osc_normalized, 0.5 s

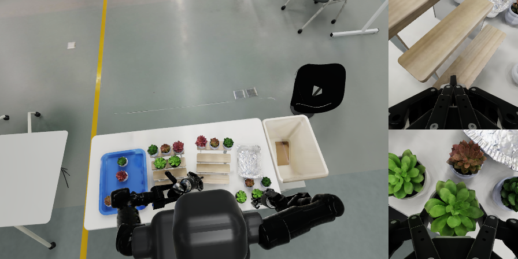R 175 -348 59, 28 19 -94, 56 -83 0, 70. L 288 -31 69, 37 -53 -76, -82 -57 0, 0. Camera 24 4 1356, 41 0 -91, -4 -100 -1

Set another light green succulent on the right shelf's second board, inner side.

[0.240, 0.251, 0.354, 0.002, -0.009, -0.043, -0.28, 0.000, 0.000, 0.000, 0.000, 0.000, 0.000, 1.00]
